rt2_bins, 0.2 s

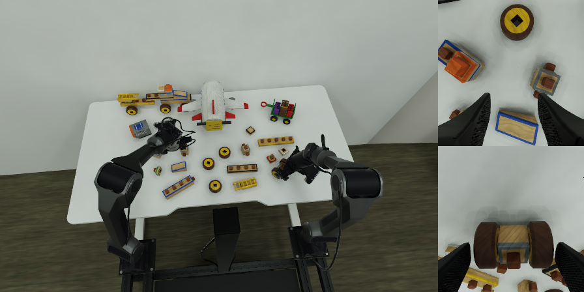R 281 -274 48, 24 22 -94, -67 75 0, 87. L 387 176 89, 30 11 -95, 24 -97 -3, 48. Camera -145 19 1007, 50 -3 -87, -7 -100 -1

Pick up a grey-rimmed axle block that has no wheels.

0 128 127 128 128 128 127 29 130 120 124 127 127 101 129
